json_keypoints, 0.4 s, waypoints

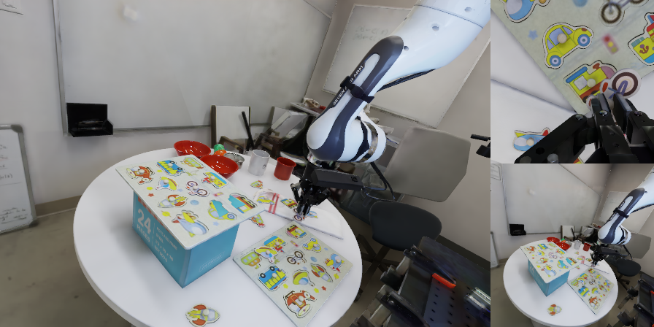R 476 -121 94, -2 1 -100, 61 80 -1, 12. Camera 254 499 485, 56 -72 -42, -69 -68 24
{"arm": {"points": [478.9, -122.5, 214.3, 466.6, -134.2, 94.4, 486.1, -108.6, 94.2]}}

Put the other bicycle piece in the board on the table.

{"arm": {"points": [412.8, -51.7, 198.1, 402.9, -56.6, 78.2, 421.1, -47.3, 78.0]}}
